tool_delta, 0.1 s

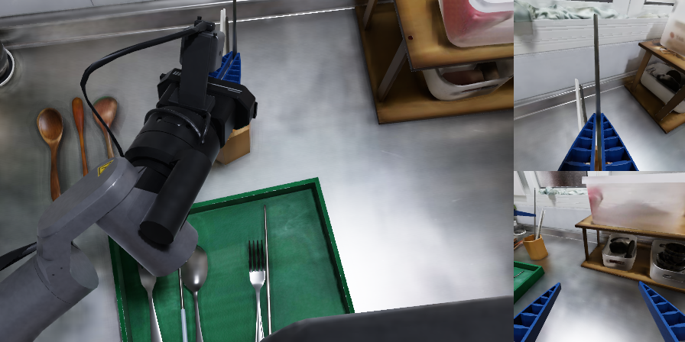R 422 637 157, -47 25 85, 88 1 48, 101. L -33 639 368, 31 36 88, 95 -10 -30, 5. Camera 841, 0 95 32, 100 0 0

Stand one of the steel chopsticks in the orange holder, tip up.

L485498500500503500495
